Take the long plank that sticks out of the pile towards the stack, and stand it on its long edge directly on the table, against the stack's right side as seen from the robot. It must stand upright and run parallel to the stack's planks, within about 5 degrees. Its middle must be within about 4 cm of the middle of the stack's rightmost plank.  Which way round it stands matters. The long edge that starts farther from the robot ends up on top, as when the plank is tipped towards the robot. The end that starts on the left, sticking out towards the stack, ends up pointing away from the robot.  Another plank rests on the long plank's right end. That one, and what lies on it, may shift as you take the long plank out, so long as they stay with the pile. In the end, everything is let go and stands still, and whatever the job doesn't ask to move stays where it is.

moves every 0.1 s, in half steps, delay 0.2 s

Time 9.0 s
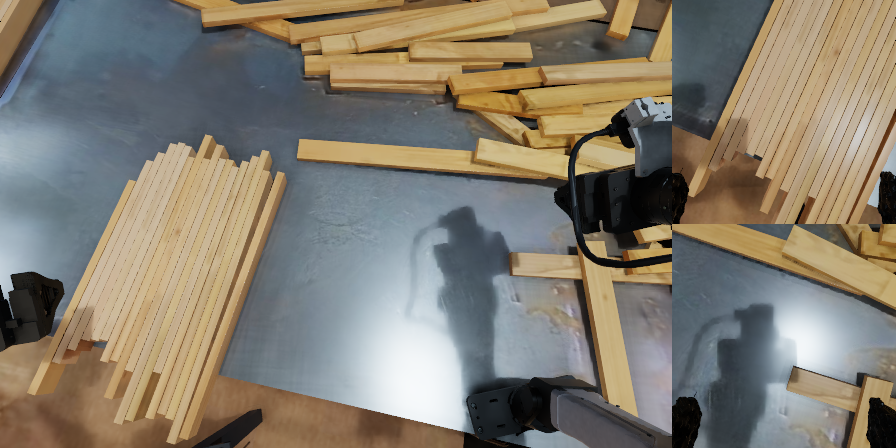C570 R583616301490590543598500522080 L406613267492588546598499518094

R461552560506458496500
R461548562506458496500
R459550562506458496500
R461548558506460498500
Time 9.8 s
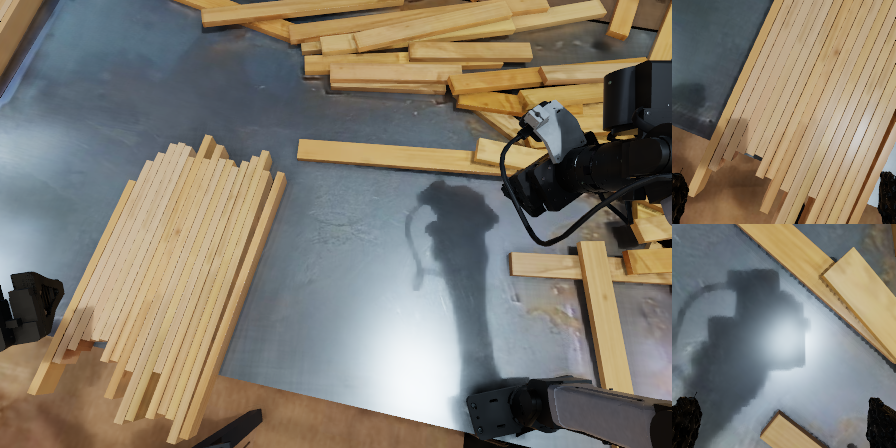C570 R574636317483592534583495556080 L406613267492588546598499518094

R457558554502458498500
R459554550502460498500
R457554554504460498500
R457550558504458498500
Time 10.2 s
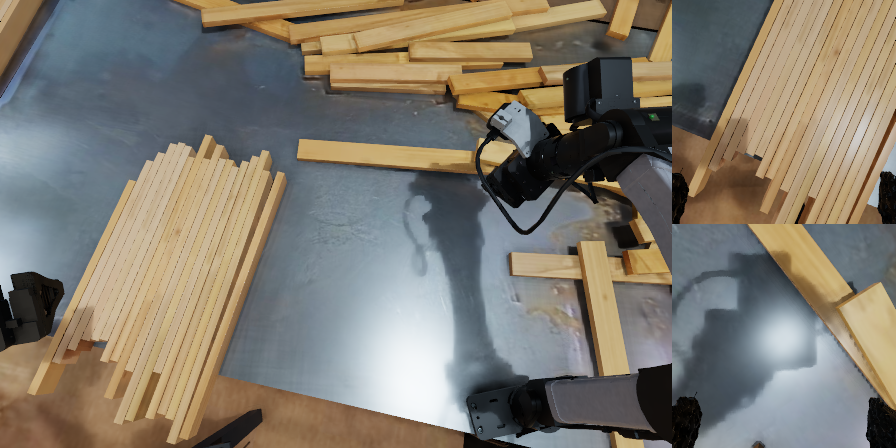C570 R569647325480594529572494569080 L406613267492588546598499518094

R457542556506460500500
R457542560506458500500
R455542560506458500500
R457538558506460500500
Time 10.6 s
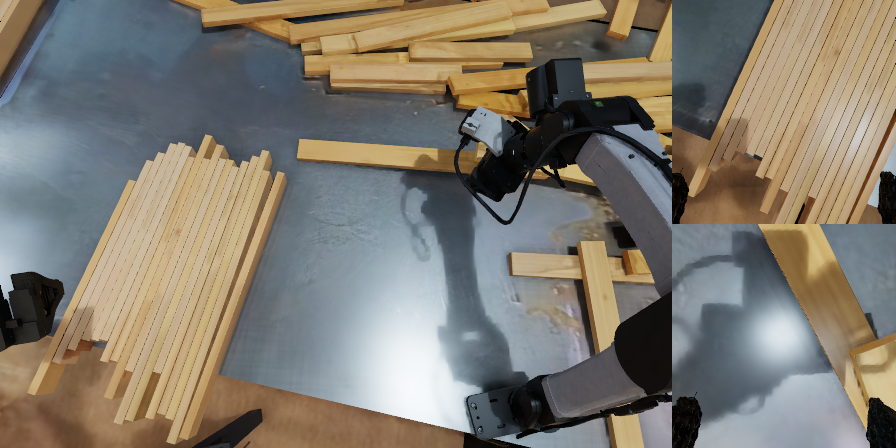C570 R565659332479595522557493582080 L406613267492588546598499518094

R457542552504460500500
R460538544502462500500
R464532540502464500500
R466522530502470502500
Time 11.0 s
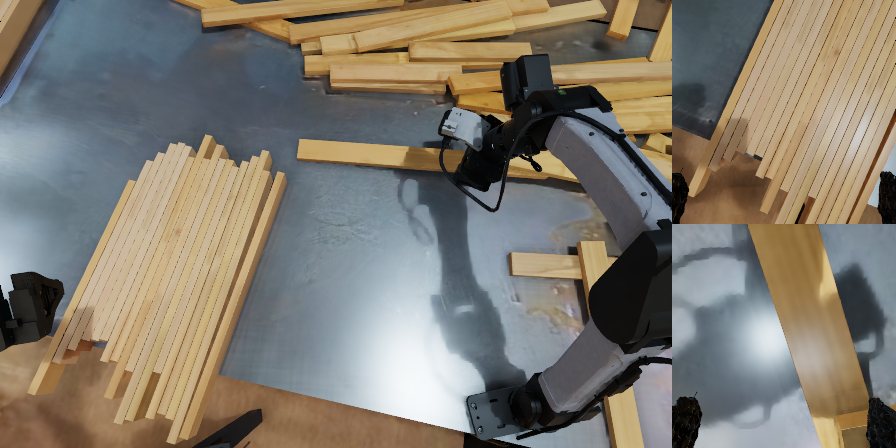C570 R561666339478596520544492590080 L406613267492588546598499518094

R471518520500472502500
R473514517498472502500
R473516513498474502500
R474518505494476502500
